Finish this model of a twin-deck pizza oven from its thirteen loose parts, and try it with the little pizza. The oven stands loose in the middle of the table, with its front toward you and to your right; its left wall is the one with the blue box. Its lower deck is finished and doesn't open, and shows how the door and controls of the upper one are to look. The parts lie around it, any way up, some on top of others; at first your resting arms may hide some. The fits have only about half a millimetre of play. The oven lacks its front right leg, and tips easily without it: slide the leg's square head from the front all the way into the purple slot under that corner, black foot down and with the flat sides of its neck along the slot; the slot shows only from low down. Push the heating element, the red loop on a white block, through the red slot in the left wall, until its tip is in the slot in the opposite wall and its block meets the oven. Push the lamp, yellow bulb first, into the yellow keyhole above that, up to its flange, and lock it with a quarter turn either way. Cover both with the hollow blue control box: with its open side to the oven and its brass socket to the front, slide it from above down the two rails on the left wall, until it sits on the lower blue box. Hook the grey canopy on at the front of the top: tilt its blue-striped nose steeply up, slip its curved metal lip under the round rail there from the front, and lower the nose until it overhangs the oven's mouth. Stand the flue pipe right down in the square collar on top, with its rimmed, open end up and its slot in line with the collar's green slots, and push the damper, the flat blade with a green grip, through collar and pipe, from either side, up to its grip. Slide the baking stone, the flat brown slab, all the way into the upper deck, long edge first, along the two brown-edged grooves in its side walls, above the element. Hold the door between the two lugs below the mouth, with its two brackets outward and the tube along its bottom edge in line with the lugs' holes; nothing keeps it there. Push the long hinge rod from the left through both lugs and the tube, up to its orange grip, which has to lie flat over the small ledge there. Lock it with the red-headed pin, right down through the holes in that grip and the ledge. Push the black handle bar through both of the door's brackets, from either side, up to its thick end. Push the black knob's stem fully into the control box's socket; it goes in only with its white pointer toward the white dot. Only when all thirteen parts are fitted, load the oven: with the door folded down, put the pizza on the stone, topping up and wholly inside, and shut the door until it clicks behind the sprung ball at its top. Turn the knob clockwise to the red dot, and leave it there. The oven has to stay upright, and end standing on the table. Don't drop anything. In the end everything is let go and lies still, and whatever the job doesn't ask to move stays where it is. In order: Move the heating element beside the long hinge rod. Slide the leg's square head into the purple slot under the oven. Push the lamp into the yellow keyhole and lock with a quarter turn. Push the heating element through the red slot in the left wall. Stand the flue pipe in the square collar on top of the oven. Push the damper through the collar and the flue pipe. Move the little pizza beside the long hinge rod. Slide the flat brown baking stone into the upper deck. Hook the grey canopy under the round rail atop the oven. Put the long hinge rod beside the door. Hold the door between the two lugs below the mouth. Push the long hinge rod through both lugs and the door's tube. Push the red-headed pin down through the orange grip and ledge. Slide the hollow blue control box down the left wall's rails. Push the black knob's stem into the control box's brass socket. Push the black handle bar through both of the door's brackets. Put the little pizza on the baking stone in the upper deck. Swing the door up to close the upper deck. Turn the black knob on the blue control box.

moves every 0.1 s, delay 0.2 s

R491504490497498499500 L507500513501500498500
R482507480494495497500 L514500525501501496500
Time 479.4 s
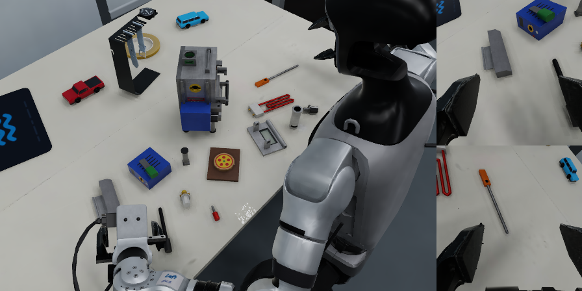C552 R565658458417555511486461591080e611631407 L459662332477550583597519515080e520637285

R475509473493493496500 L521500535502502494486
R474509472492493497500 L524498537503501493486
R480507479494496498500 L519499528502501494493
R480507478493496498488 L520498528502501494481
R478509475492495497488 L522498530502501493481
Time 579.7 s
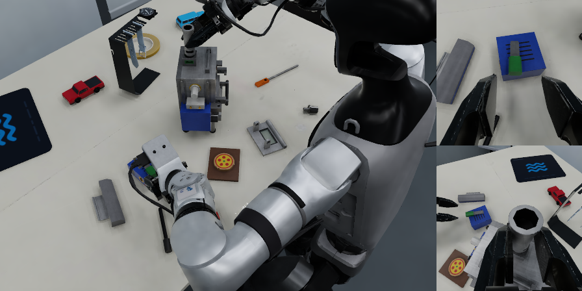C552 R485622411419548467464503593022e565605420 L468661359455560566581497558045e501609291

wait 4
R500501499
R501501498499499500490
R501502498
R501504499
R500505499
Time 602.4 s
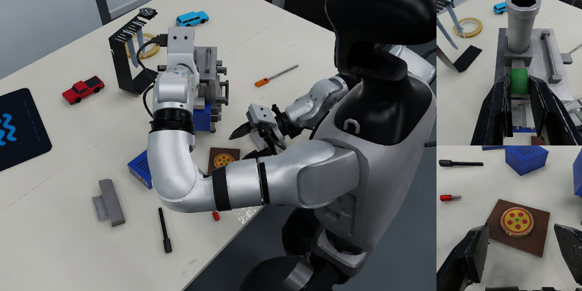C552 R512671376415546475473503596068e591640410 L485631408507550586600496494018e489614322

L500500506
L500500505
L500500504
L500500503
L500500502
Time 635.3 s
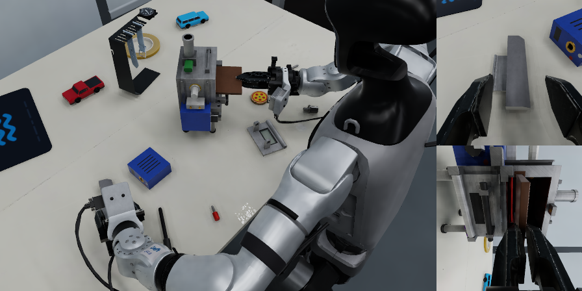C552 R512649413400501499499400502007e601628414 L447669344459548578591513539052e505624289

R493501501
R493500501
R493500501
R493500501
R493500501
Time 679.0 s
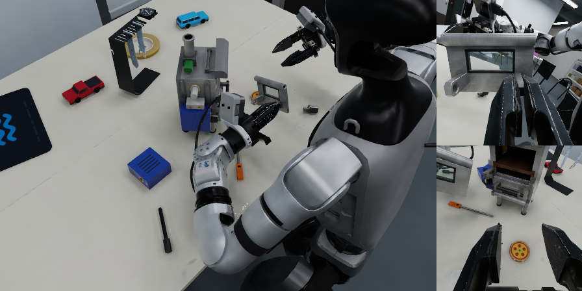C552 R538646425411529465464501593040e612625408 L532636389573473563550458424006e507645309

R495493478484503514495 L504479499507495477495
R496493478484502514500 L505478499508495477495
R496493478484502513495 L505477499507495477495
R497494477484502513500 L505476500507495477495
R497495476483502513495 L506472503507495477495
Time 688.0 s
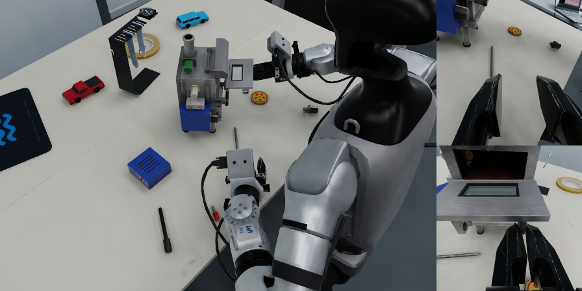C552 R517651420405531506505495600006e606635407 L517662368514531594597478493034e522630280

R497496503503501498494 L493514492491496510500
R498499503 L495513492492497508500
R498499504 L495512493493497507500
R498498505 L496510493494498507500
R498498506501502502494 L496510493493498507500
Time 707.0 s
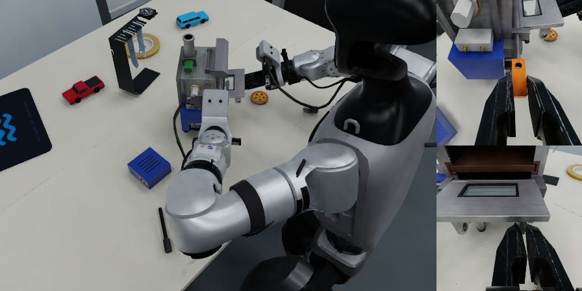C552 R514658418406534502503503600006e602638407 L501650386507550586600498493014e496605303

L501498492
L501498493
L501498494
L501499493
L501499494
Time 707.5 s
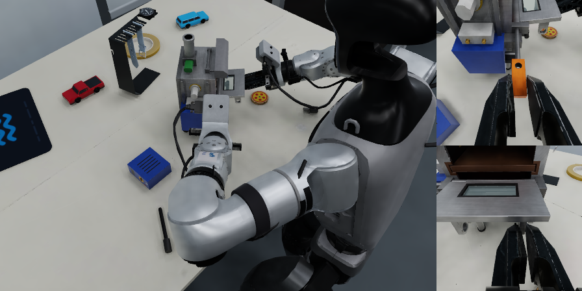C552 R514658418406534502503503600006e602638407 L500650383507550586600499493014e498604300

L501499493
L501499493
L501499493
L501499493
L501499492
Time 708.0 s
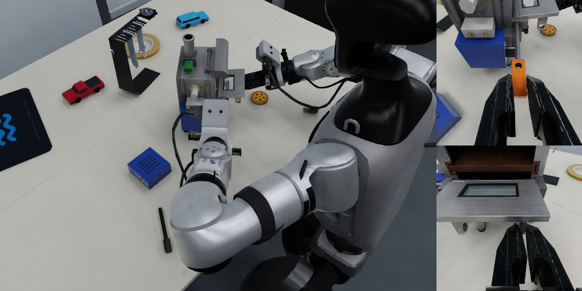C552 R514658418406534502503503600006e602638407 L500649380507550587600499493014e499603298

L501499493
L501500493
L501500492
L501500492
L501500492
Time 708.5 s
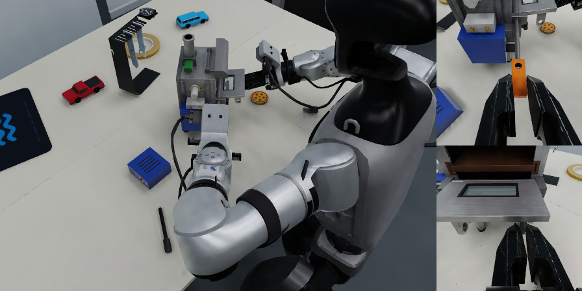C552 R514658418406534502503503600006e602638407 L500649377507549587600499493014e500602295

L501500492
L501501492
L501501492
L501501491
L501501492
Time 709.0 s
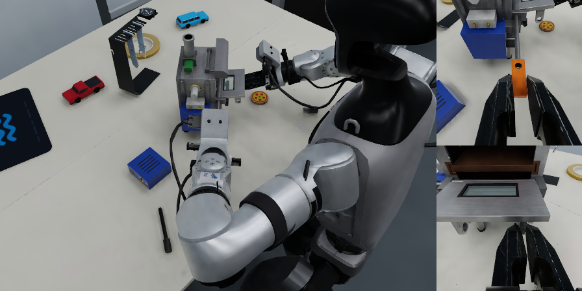C552 R514658418406534502503503600006e602638407 L500649374507549587600499493014e502600293

L501502492
L501502491
L501502491
L502502491
L502503491
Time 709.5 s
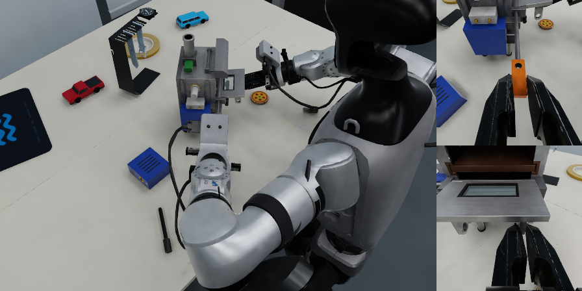C552 R514658418406534502503503600006e602638407 L500649370507548587600500492014e504599291

L502503491
L502503492
L502503493
L502503495
L502503497
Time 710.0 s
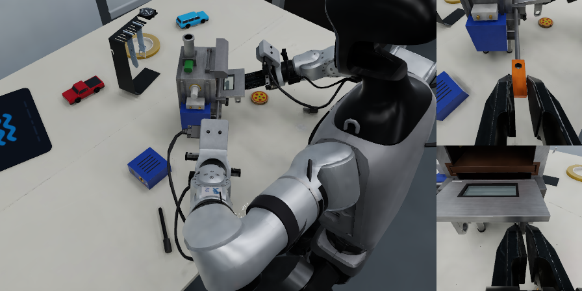C552 R514658418406534502503503600006e602638407 L500648368506548588600500493014e505598290

L503504498
L503504498
L503504498
L503504498
L503504498
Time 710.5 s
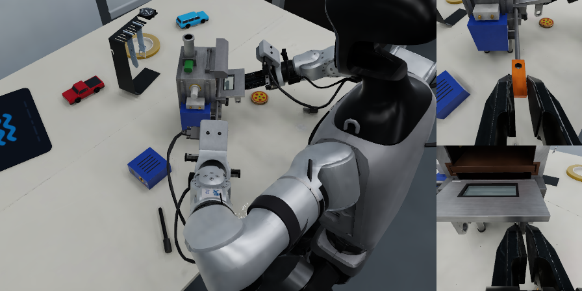C552 R514658418406534502503503600006e602638407 L499648367505547588600501494014e505597289

L503503498
L502501499
hold
hold
hold
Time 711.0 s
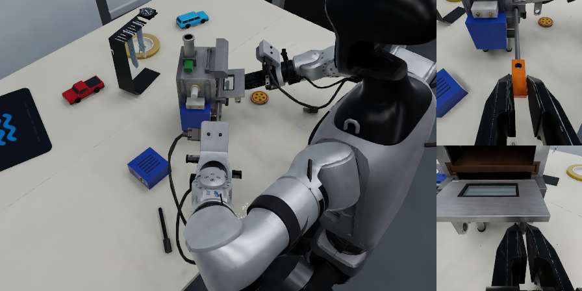C552 R514658418406534502503503600006e602638407 L500649367506548588600499493014e505598289

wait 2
Le501502498
Le502506495
Le507518487
L502504498e511530480
L504508496499498495490e514541477
L507519493496496491490e513546482
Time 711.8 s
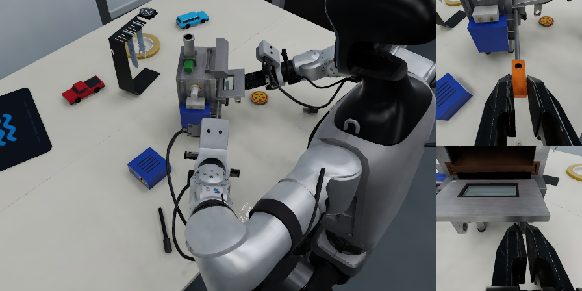C552 R514658418406534502503503600006e602638407 L499644369506546589599507489014e507601287

L505524491492498494490e511539490
L505519493492501497490e512541494
L508512498495503497487e512545498
L512510500496504496487e510540502
L512509499497504496487
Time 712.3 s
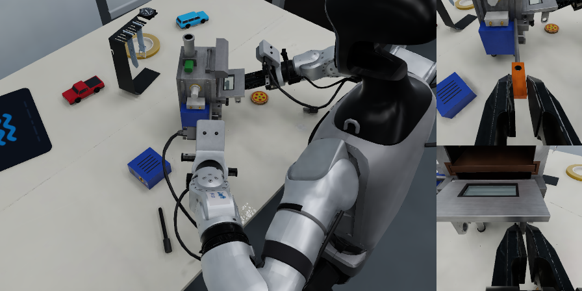C552 R514658418406534502503503600006e602638407 L497646367502545589600503497014e513616280

L510506500498503496490
L506500502
L503498503
L501497502
L500497502
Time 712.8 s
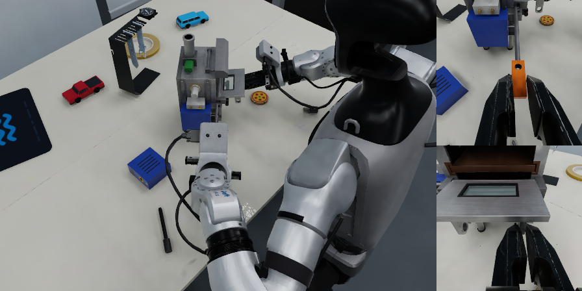C552 R514658418406534502503503600006e602638407 L500650367506549587600498494014e515623281

L499497502
L499497502
L499497502
L499497501
L499497501
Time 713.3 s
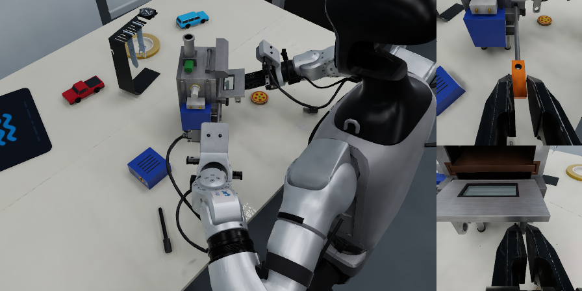C552 R514658418406534502503503600006e602638407 L500650367507549587600497494014e515624281

L499497501
hold
hold
R501500500
R501499500501499501494
hold
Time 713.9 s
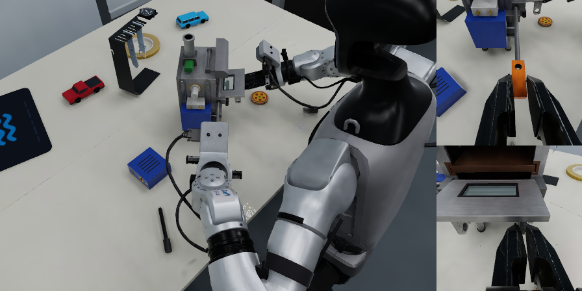C552 R514658418406534502503503600006e602638407 L500649367506548587600498494014e515624281

hold
hold
hold
hold
R501502499499500499494
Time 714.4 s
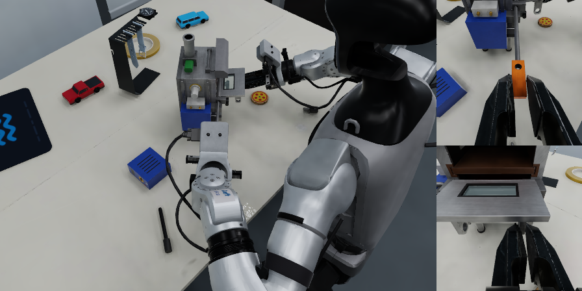C552 R514658419406533502503502600006e602638407 L500649367506548588600498494014e515624281

R502502499
R501502500
hold
hold
hold
L501501501
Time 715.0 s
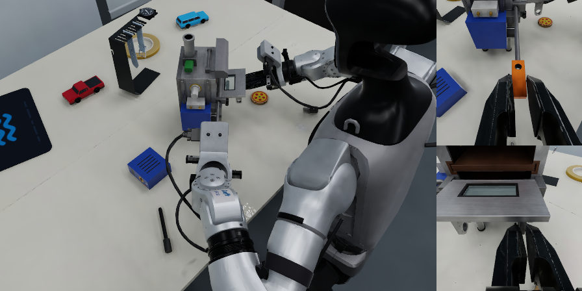C552 R514658419406534502503502600006e602638407 L500649367506548588600498494014e515624281

hold
L501501501
L501501502
L501500502
L501500502
L501501502
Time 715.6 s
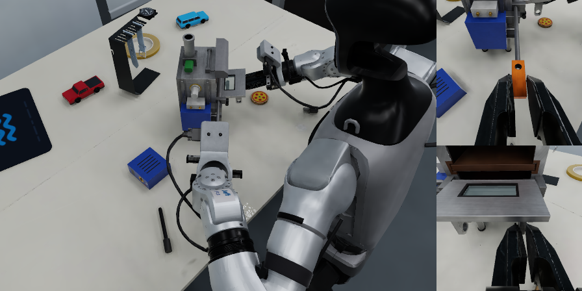C552 R514658418406534502503503600006e602638407 L500649368506547588600499494014e514624281

L501501502e495493501
L500500500
L500500500
hold
hold
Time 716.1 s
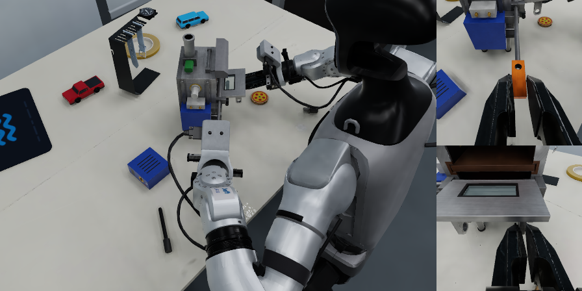C552 R514658419406534501503503600006e602638407 L501649368506548587600499493014e514622281

hold
Le501505501
L499500499
L499501498499500500490e499495499
Le497491500
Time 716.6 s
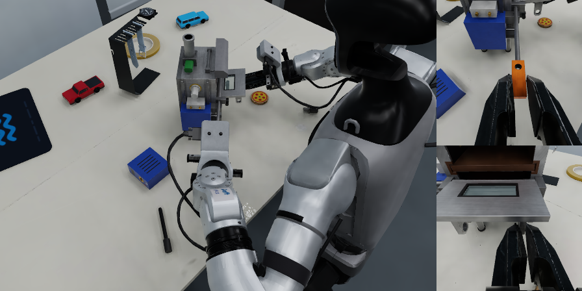C552 R514658419406534501503503600006e602638407 L501649368507548588600497494014e514622281

L499500501
hold
hold
L501501500
hold
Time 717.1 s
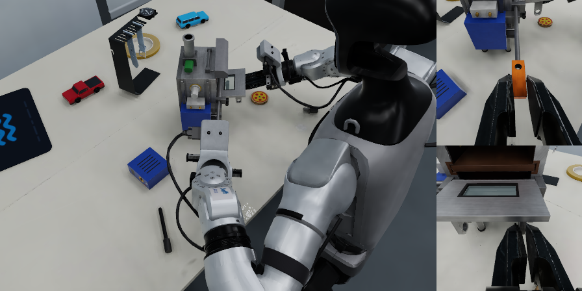C552 R514658419406534501503503600006e602638407 L500649368507548587600499493014e513621281

L501501501
Le496494501
L501501502e496493501
L500500502
L500500503
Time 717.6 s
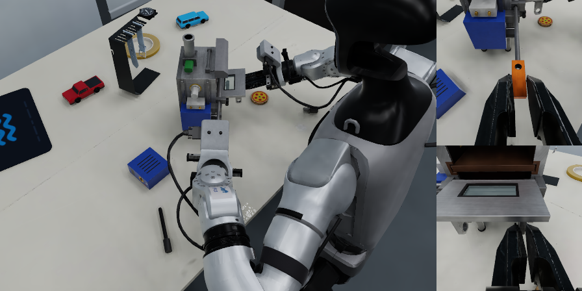C552 R514658418406534501503503600006e602638407 L500649368507549587600499493014e512620282

L500500504
L500500504
L500500504
L500500504
L500500504
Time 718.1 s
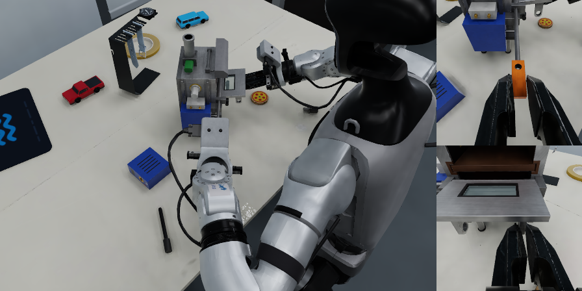C552 R514658418406534501503503600006e602638407 L500649370507548587600498494014e510620283

L500500506
L500500507e492496506
L501500508e491496507
L501500508
L501501507
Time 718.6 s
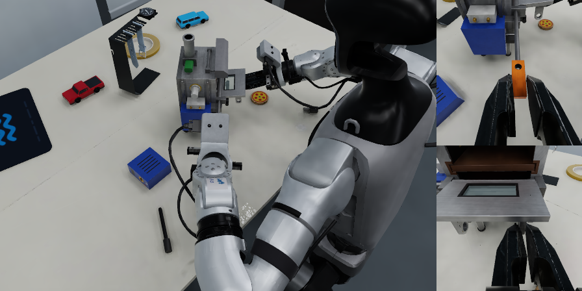C552 R514658419406534502503503600006e602638407 L500649373507549587600499493014e508620285

L500501507
L500500508
L500501507
L501501507
L501500507
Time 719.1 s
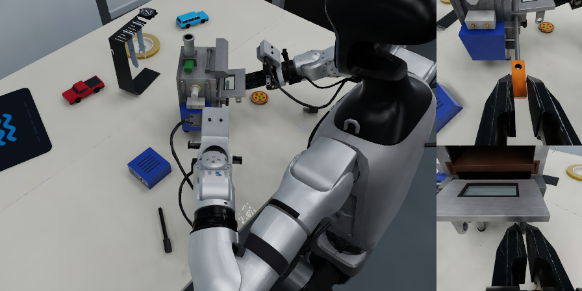C552 R514658419406534502503503600006e602638407 L501649376507549587600498493014e505621288

L500500507
L500500507
L500501507
L500500507
L500500507
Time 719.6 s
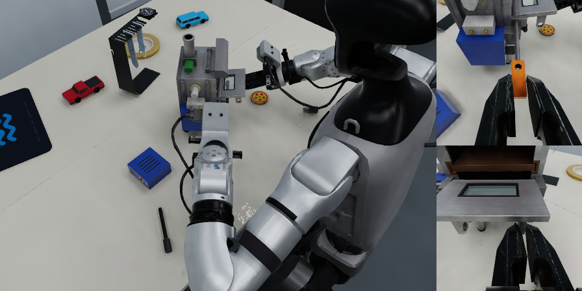C552 R514658419406534502503503600006e602638407 L501649379507549587600498493014e503624291

L500500508
L500500507
L500500507
L500500508
L500500508
